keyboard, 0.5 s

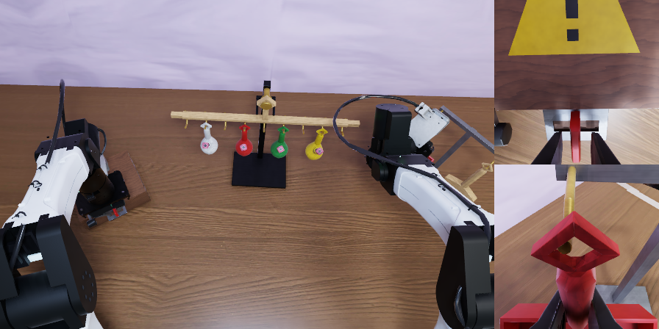R 403 681 443, 72 42 55, 63 -4 -78, 14. L -287 770 298, 1 100 -2, 89 0 46, 22. Camera 849, 2 88 47, 100 -2 0

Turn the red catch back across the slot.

R> x14 L> d3 r23 s4 i4 q1 j2
